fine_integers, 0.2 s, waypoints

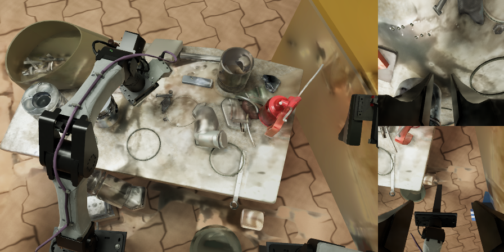R 274 -344 305, 44 3 -90, 2 -100 -3, 87. L 439 216 66, 16 -19 -97, -77 -63 0, 25. Camera 45 36 888, 36 1 -93, 7 -100 2
27378,-34385,30476,-30288,-208,-7013,8700,43884,21599,6558,27258,-12912,3432,2458

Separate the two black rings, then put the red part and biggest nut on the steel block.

27369,-34373,30486,-30283,-205,-7015,8700,40631,20536,8130,26869,-14948,3173,2384
